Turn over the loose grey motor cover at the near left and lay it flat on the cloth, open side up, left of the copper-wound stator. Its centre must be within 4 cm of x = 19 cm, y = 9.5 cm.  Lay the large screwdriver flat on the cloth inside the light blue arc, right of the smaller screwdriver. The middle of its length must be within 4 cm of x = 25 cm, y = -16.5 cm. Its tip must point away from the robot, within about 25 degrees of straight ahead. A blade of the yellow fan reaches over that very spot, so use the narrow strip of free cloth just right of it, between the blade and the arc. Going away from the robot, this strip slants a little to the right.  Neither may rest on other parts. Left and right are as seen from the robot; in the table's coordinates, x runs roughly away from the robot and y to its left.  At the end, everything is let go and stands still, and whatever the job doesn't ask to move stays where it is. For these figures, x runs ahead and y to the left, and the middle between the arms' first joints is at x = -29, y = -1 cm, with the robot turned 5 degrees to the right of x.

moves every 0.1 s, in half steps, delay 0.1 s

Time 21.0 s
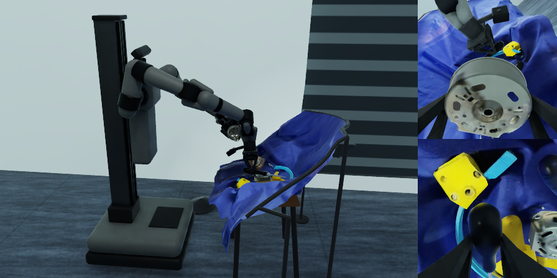C520 R548689654510596475517523596027e478593643 L533666726516514402429571498077e460621794

R498532500501506506490
R498530502501506506490
R498526500498506504490
R498524500498504504490
R500522498498504504490
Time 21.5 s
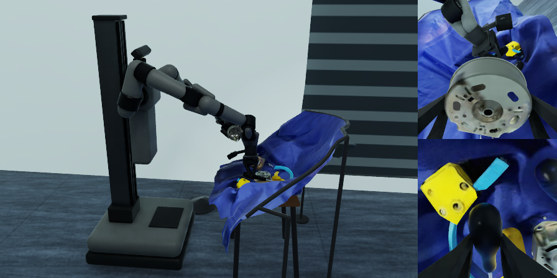C520 R548695654504597476522523595027e480598646 L533666726516514402429571498077e460621794

R500514498
R500512498498504500490
R502512496498506498490
R502514496500510496490
R502514496500510496490
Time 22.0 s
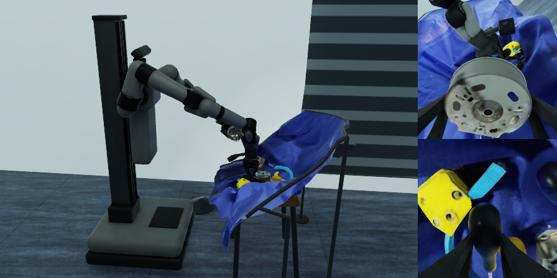C520 R548699655502597475528523593027e481601649 L533666726516514402429571498077e460621794

R500512498498506498490
R498514496498504498490
R500512498498502496490
R500512496497500494490
R498512496
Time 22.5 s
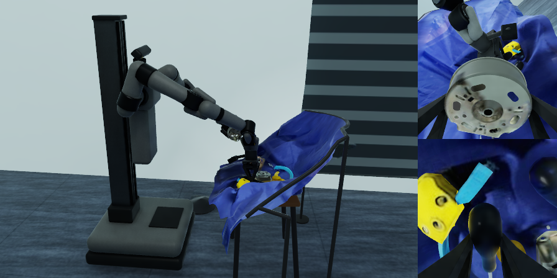C520 R548701655504597474531524592027e480602648 L533666726516514402429571498077e460621794

R499512494499500494490
R502510496499500494490
R500508500
R500508502500500496490
R500510500499500494490
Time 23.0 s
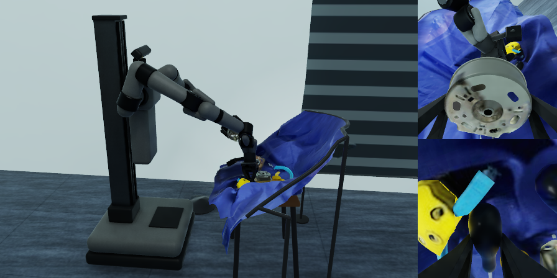C520 R548704654506596473531524592027e480603647 L533666726516514402429571498077e460621794

R498512500499500494490
R498512500499500494490
R498508500
hold
hold
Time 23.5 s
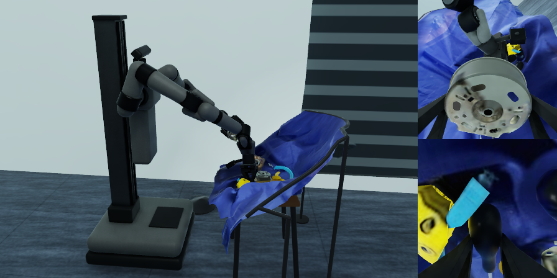C520 R547705655509595471532525591027e479603645 L533666726516514402429571498077e460621794

hold
hold
hold
hold
R500500500502500498514
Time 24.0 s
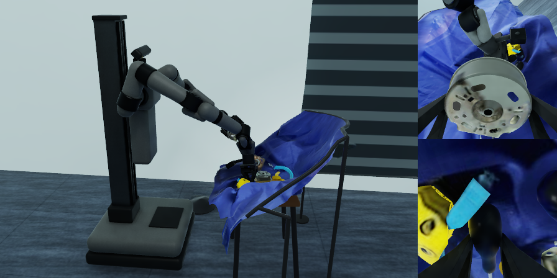C520 R547706654510595471532524592027e479603645 L533666726516514402429571498077e460621794

R500500500500500500505
hold
R502498498
R502498498
hold
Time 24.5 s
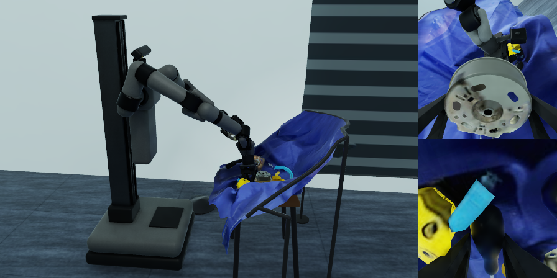C520 R547706654510595472533524591031e479602644 L533666726516514402429571498077e460621794

hold
R500488502 L500500498
R499476506
R497478508
R499476506 L500500498498502500490
R496476498
R496470500500502500500 L500498496
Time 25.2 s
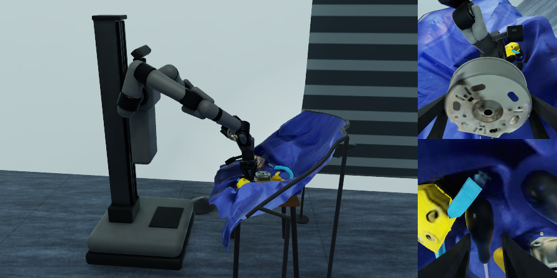C520 R547702657509596473532523592031e479600643 L533666725515514402429571499077e460621794

R498468504
R498472502
R496476502 L502498498498500498490
R494476505502504502500 L501496494
R493474507506508503500 L499498494496500498490
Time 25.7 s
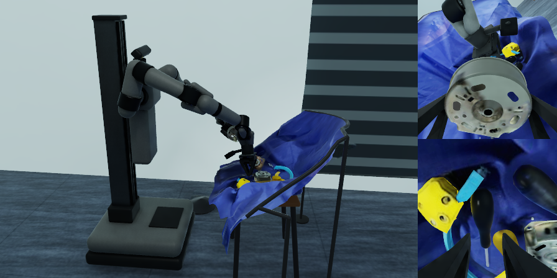C520 R546695659509596474532522592031e478595641 L533666725515513402430571499077e460622793

R493474507507510505500 L499498494
R493474511506510503500 L499498492496502498490
R490476517513514509500 L499498490494502497490
R486478518517520512500 L501498488494502497490
R491486509513516509500 L499502492496502498490
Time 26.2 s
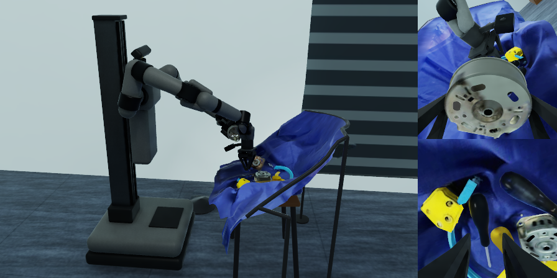C520 R543688664499599484542514589031e477592639 L533665723514509401431572497077e461624792

R488488503513518511500 L499500490494502497490
R485484514519522512500 L498498486494502497490
R489488509515518510500 L497502488496502498490
R487490505513518511500 L498500486492502497490
R484488516518520514500 L498498484489504495490
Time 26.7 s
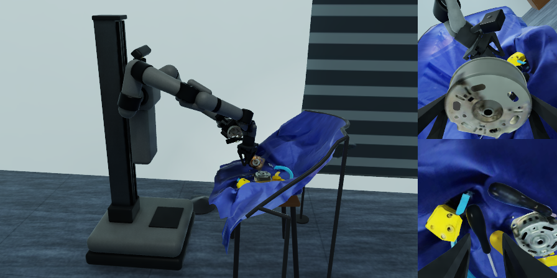C520 R541684666490599497554508584031e476591636 L533664720512504401432573495077e461627791

R489488511513516511500 L498500484494504497490
R489490509513518511500 L498502482494504497490
R485488514517522512500 L498500482491504495490
R487488513515518510500 L496502484494502497490
R487490511513518511500 L494504483494504497490
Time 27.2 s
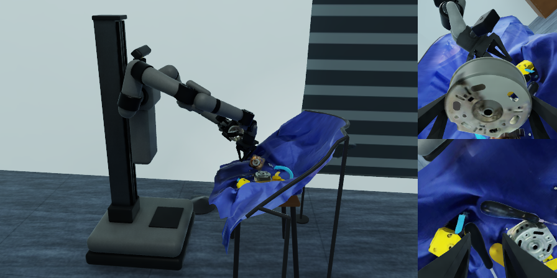C520 R538680670482597513566502575031e475592633 L533663716510496401435575490077e463631787

R486486518518522514500 L498500482491504495490
R487488513515516510500 L500498482492504497490
R487490509515516510500 L496502480492504497490e498528482
R484486518518522514500 L496502480492504497490e498532478
R487490511513518511500 L496498482492502497490
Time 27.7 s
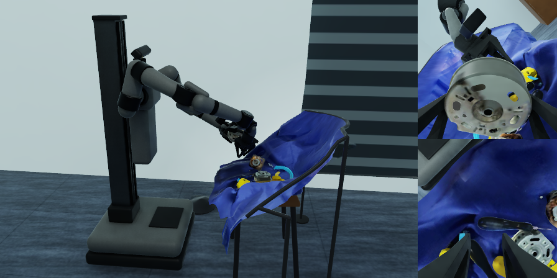C520 R535676674476591533578499562031e473592629 L533663712507488401437577486077e464637782

R487488511515516510500 L496500482492504497490
R486484518520522514500 L498498482489504495490
R489488513513518511500 L498500482492502497490
R489490511513518511500 L500492482492502497490
R486484520519522512500 L500496484491504495490
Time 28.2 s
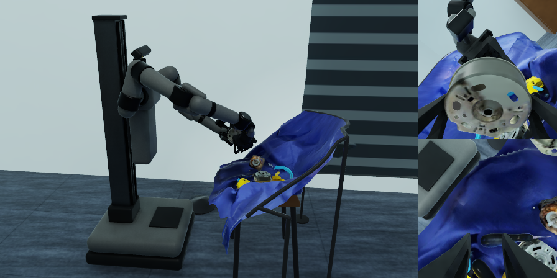C520 R533673677473585546586499551031e470592625 L532663708505481402438576482077e465642777

R489490513515516510500 L498500484494504497490
R491490511515518510500 L500492482494502497490e502518480
R488486517519522512500 L500490484493502495490e502518478
R491488513515518508500 L500492486492502497490
R491490511513520511500 L496502486494504499490
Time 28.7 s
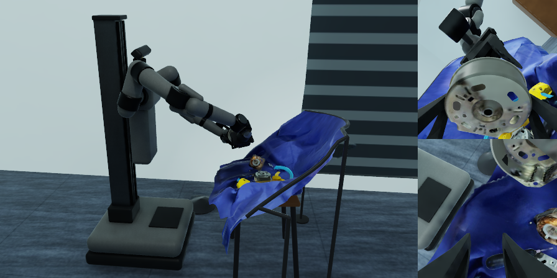C520 R530668681475573564593501536031e467592620 L532661704502475403441578478077e467645772

R488486517518524514500 L499502488494502499490
R487490513515518510500e483510478 L498496486e502512482
R487496509515518510500e483512478 L499492488496504496490
R489490513517520512500 L501494492496502496490
R491488513515518510500 L497502490e500510484
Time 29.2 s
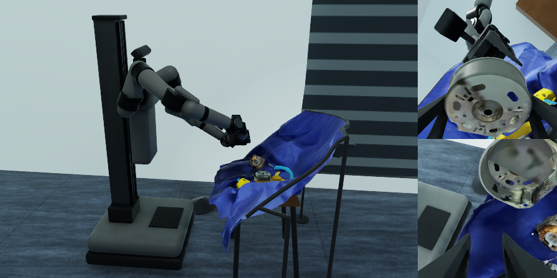C520 R527664685480560578598506521031e463593615 L532662703501471404441577476077e468646768

R491492511513516511500 L497498490498502498490
R491492511513518511500 L499496494
R489494511511518511500 L499502494498502500490
R489498507509512509500 L497502494
R489500505509512509500 L498502496e495514490
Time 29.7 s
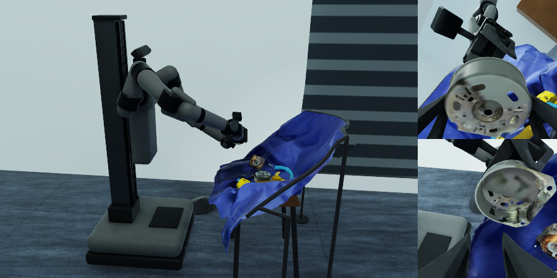C520 R526660688486550585599510510031e460593612 L532661702500470405441577475077e469647766

R491500507509512509500 L500496496e491516491
R489500509509512509500 L500496496
R491500507507510507500 L495506494
R489502505507510507500
R492502505505510508500
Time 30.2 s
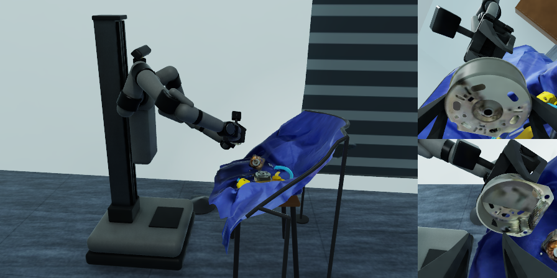C520 R525658690491542590599515503031e458594610 L532661701499470405442578476077e468649766

R490504505505508508500 Le491518489
R490502505505508508500 Le489520487
R491502507507508507500
R492502505507510507500
R491502507507510507500
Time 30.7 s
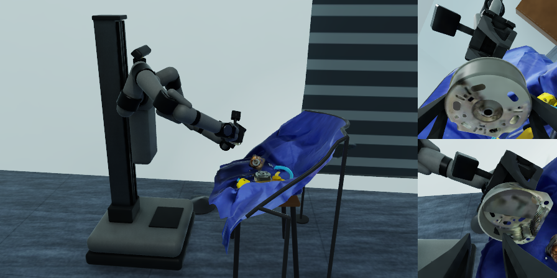C520 R524656691495537593598519498031e457594609 L531661701499469405442578476077e466651765

R491500507507508507500 Le488520485
R492502505505506506500 Le486522483
R492502503505508506500
R492502505505508506500 L498504498
R492504505505506506500
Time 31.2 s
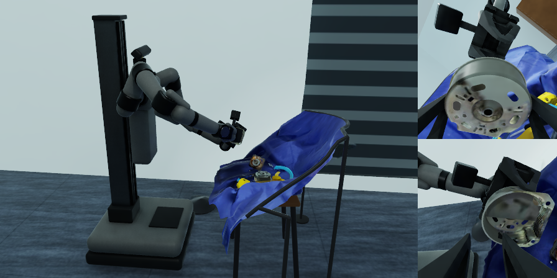C520 R523655693499532595597522493031e455594608 L532661701499469405442578475077e464653764

R494506503 Le490518485
R494506501 Le490516485
R494506501
R496504502
R498504502
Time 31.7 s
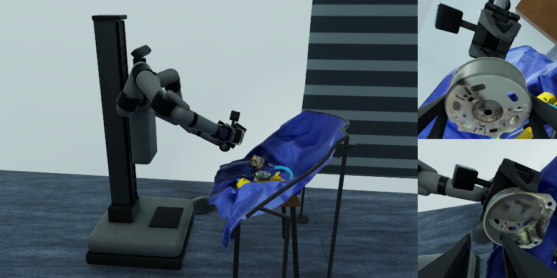C520 R523655693501531595597524492031e455595607 L532661701499469405442578476077e463655763

R498502500
hold
hold
hold
hold
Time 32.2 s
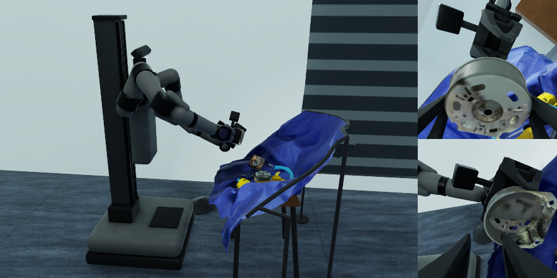C520 R522656693501531595597525491031e455595607 L532661701498469405442578476077e463655763

hold
R501502508
R502504516
R500504518
R500504518
R500504516
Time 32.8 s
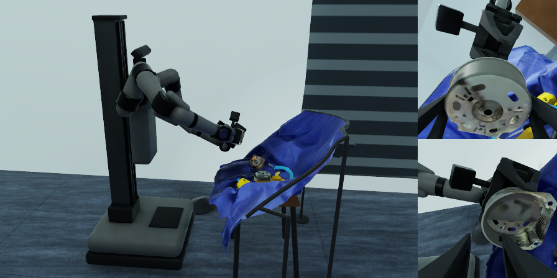C520 R523656694502530595596524490031e455595608 L532661701498469405442578476077e463655763

R500504516
R500506514
R499508512
R499508510
R499508510
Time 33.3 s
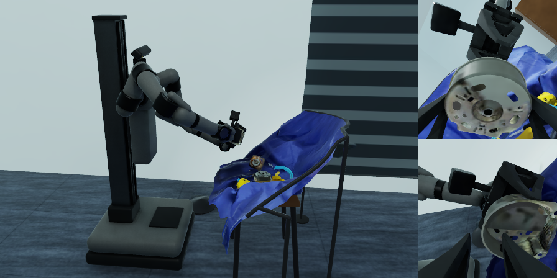C520 R523656698502530595597524491031e457596609 L532661701498469405442578476077e463655763

R499508510
R499508510
R499510508
R499508510
R499508510
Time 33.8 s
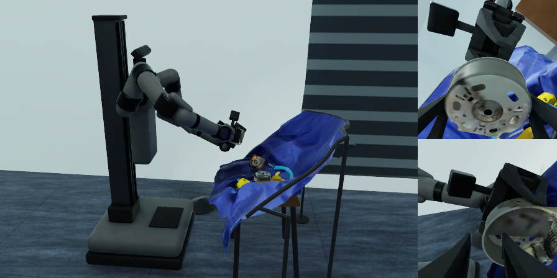C520 R523657700502529596596525491031e458597610 L532661701498469405442578476077e463655763

R499508510
R499508508
R498508504
R500508500
R500508498
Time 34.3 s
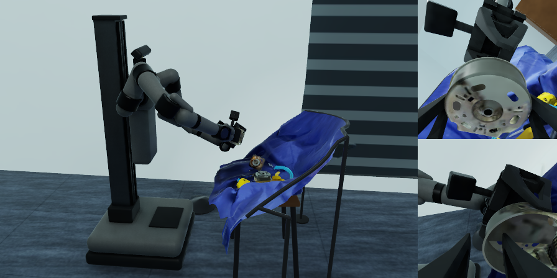C520 R523657702502529596596525491031e458598610 L532661701498469405442578476077e463655763

R500506498
R500504498
hold
hold
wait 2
R500500500500500500468
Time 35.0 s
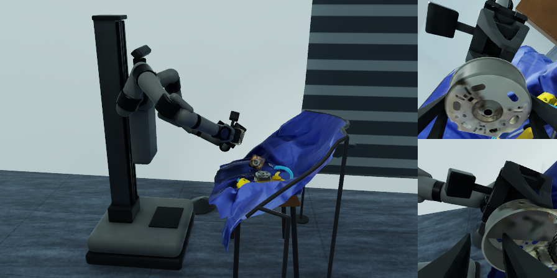C520 R523658702501530595596525491031e458598610 L532661701498469405442578476077e463655763

R500500500500500500468
R500500500500500500483
R502500500500500500493
R502500500500500500493
R500500500500500500493
L500500500498500498514
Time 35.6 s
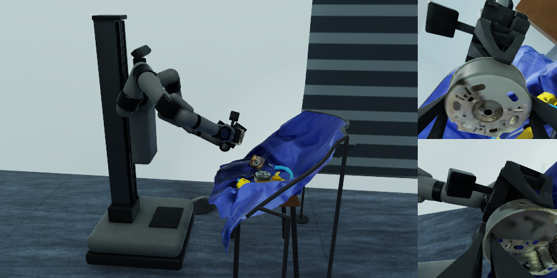C520 R523658702501530595596525491007e459598610 L532661701499470405442578476077e463655763

L500500500498500498514
L500502500500500500512
L498504498
hold
hold
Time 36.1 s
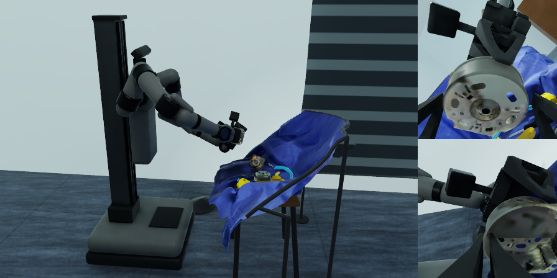C520 R523658702501530595596525491006e459598610 L532661701499468405442577475089e463655762

hold
R500498498 L499506508
R501496494 L500506516
R501498494498500500494 L501504524
R500502496494498499494 L501502530e491504507
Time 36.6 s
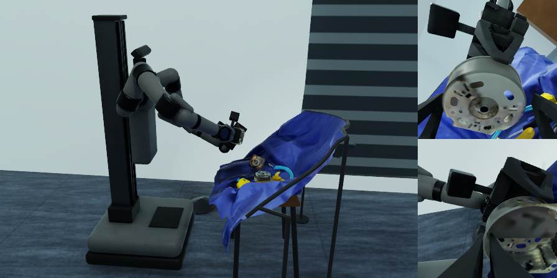C520 R523658702501530595596525491006e459598610 L531662702498468405442577475089e464654762

R500504496494496499494 L501502532504498500500e485508510
R500502496494496499494 L503500526
R502508500490496499494 L494500523504500502500
R500512504488494497494 L495494525506500501500
R503514508485494496494 L497488530508500501500
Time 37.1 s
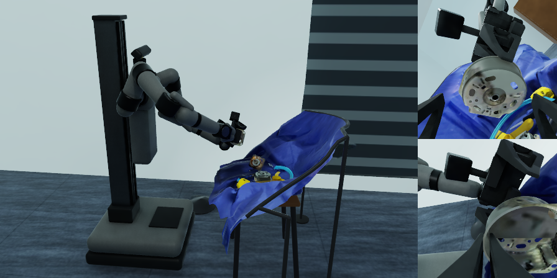C520 R524660701500538593597523491006e459597611 L531661709498472404443579478089e462653766

R501516510485494496494 L497488530508500501500e473504527
R505512508487496495494 L499492526506498501500e472508521
R505512506488496497494 L492496521508500501500
R505514506486496498494 L490494519508500503500
R505514508485494496494 L495486527508498501500
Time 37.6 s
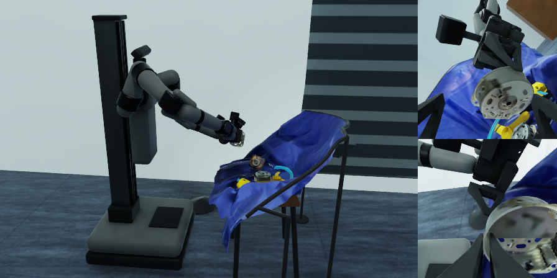C520 R524663702497547588598520493006e462595614 L530658714497478402443581484089e458653773

R505514510485494496494 L497484530510498501500
R505514508485496496494 L495486529510498501500
R505514508485496496494 L495486529508498501500e479496524
R505514508485494496494 L495488527508498501500e478496520
R507516507483494496494 L492490523508500503500
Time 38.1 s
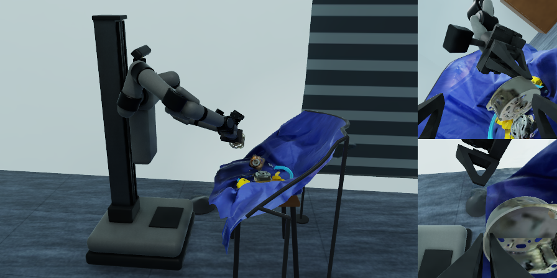C520 R524667704494557582599516496006e465594617 L529654721498486401444582490089e454650780

R505516508483496496494 L495488527510500503500
R505514508485496496494 L497482528510500501500
R505514508485494496494 L497480528508498499500
R507514507485494496494 L497482526506498501500e484486522
R505514508485496496494 L497484526506498501500
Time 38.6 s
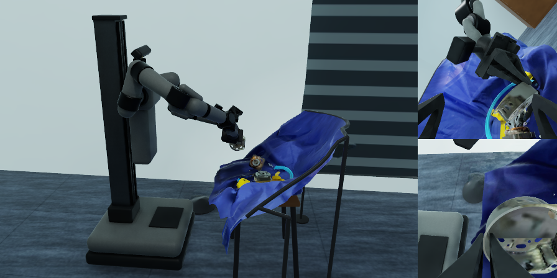C520 R525671706492567574599513499006e468592622 L528651727497495400444583498089e451645787

R505514508485496496494 L495484527508498501500
R505514506485494496494 L493486525510500501500
R507514507485494494494 L495484527510500501500
R505514508485494496494 L495484527508500501500
R505514508485496496494 L495482527508498501500
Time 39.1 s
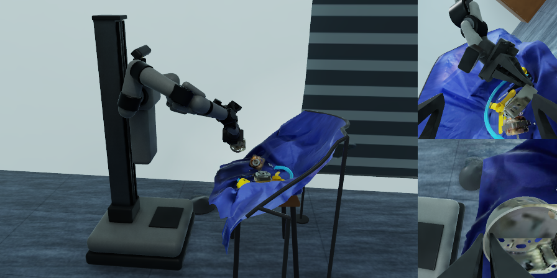C520 R526675708491576564600510502006e471591627 L526647733498503400444582504089e449640793

R505514508483496496494 L495484525510498501500
R507514507483494496494 L495484525508500501500
R507512509485494496494 L497482526506498501500
R505514508485494496494e510504519 L495482525508498501500
R503516506485494496494e510504519 L495482525510500501500
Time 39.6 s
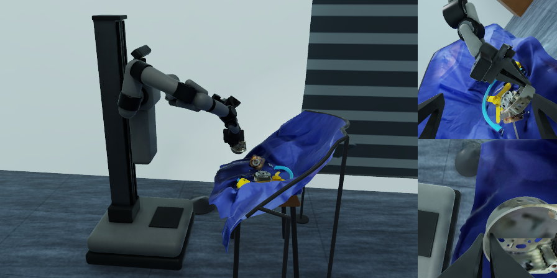C520 R527679709492584553600507505006e474590633 L525643739498512401444582511089e447632798

R503512508487494495494 L497482525508500501500
R503512510488494497494 L497482525508500501500
R503516508484494498494 L492486523510500501500
R503516508483494496495 L492486523510500501500
R501514510483494496494 L492484523508500501500
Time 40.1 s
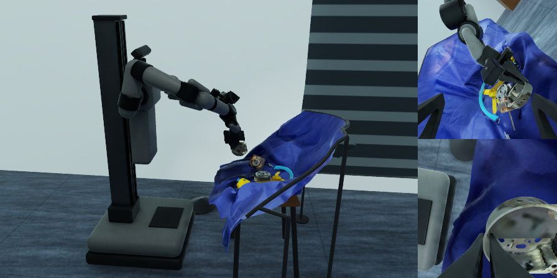C520 R528683711493591541600503509006e477591639 L524639746499521402443580518089e446623802

R503514510484494498494 L492484523508500499500
R505512506486494498494 L494486519508500499500
R501516508481492496495 L496490515506500499500
R503524510477490494495 L493490513504502500500
R502522514477490496494 L495490511504500500500
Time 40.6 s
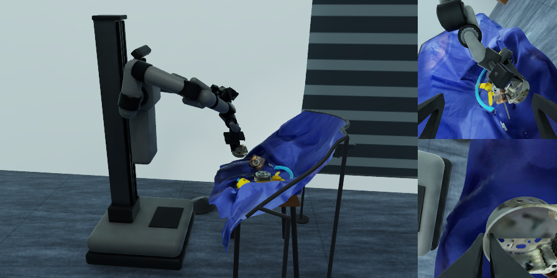C520 R529687713495596528599501513006e479591647 L523636751499527404443579523089e445616805

R502520516477490496494 L497494506
R504524514475490495494
R504522514475490495494
R498522514484494498495 L500496498e498514498
R495522513490496499495 L500496498e498514498
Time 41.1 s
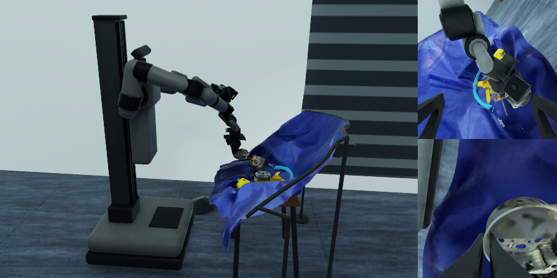C520 R531692716499600509598499521006e480593660 L523635753499530405443578525089e445612806

R497526506492498501495 L500500498
R498524502492498501495 L498506498
R498520502492498501494
R494518505494498501495
R496514504
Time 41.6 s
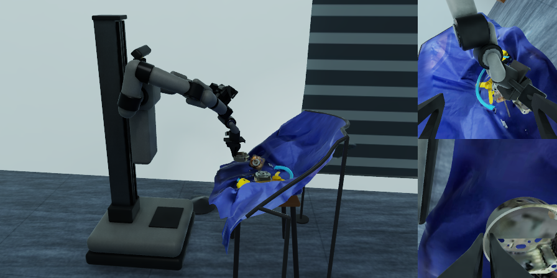C520 R531697718500600502597500523006e481597666 L523635752499529404443579524089e444613806

R498514500
R500514498496500500495
R498514498
R494514501
R496512500
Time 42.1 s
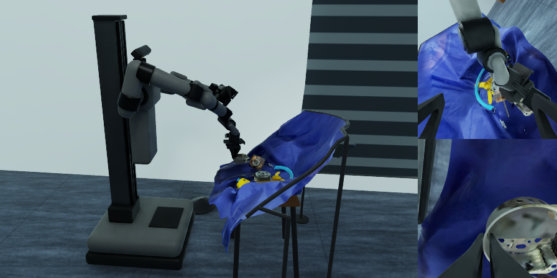C520 R531700718500600501597500523006e481599667 L523635752499529404443579524089e444614805

R498512498
R498512500
R496512500
R496512500
R498512498
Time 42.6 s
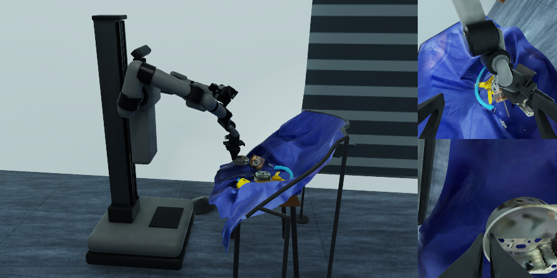C520 R531702719500600501597500523006e481601668 L523635752499529404443579524089e444614805

R498512498
R498512500
R498510502
R498508500
R496506500
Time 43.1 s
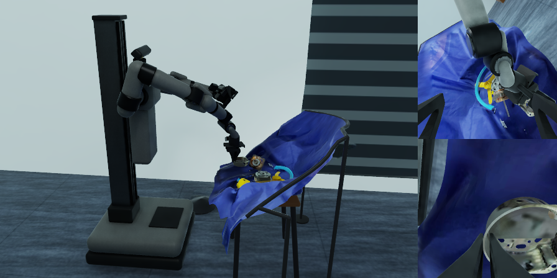C520 R532704718500600500597500523006e481602669 L523635752499529404443579524089e444614805

R496506500
R496506500
R496506498
R496506498
R496506498
R496504498
R496504498500498502519
R494504501500498502519
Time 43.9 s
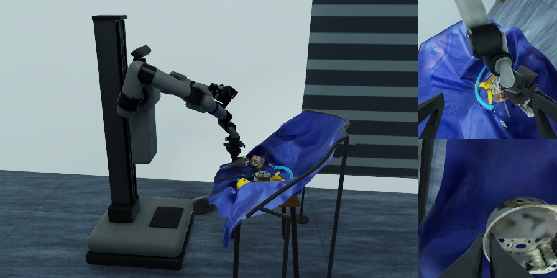C520 R532704719500600500597500523007e481602669 L523635752499529404443579524089e444614805

R494504501500500502514
hold
hold
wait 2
R500486500
R500470500
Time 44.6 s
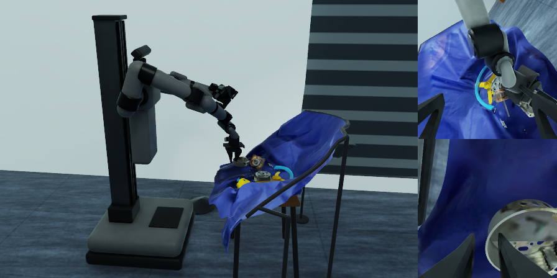C520 R531705719499600501597501524023e480600668 L523635752499529404443579524089e444614805

R495442490500500500537
R491420477500502498537
R482414448500502496522
R474418428
R468424411
